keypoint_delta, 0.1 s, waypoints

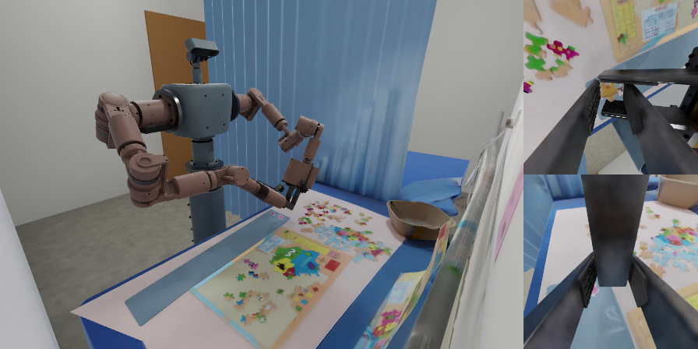R 111 480 949, 71 57 42, 51 0 -86, 31. L 114 478 950, -36 91 -22, -78 -42 -46, 27. Camera 557, 0 34 94, 100 0 0

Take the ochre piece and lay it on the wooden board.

R500499500502500496497499503 L500500500489494494510506506
